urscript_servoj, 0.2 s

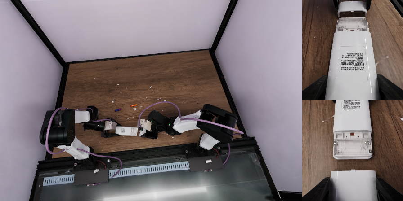R joints 59 90 27 15 -16 -16, 141 13 20, 11 69 -71, 99 -16 -1, 53. L joints -3 96 30 -34 57 104, 166 160 15, -13 -82 -56, -99 17 -1, 53. Camera -145 -25 921, 48 -3 -88, -11 -99 -2
servoj([1.0230, 1.5681, 0.4737, 0.2645, -0.2751, -0.2799]) # right
rq_move(116) # right
servoj([-0.0473, 1.6821, 0.5232, -0.5980, 0.9883, 1.8105]) # left
rq_move(114) # left

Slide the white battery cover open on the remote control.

servoj([1.0140, 1.5584, 0.4507, 0.2709, -0.2805, -0.2944]) # right
rq_move(149) # right
servoj([-0.0468, 1.6850, 0.5228, -0.6082, 0.9616, 1.8152]) # left
rq_move(224) # left
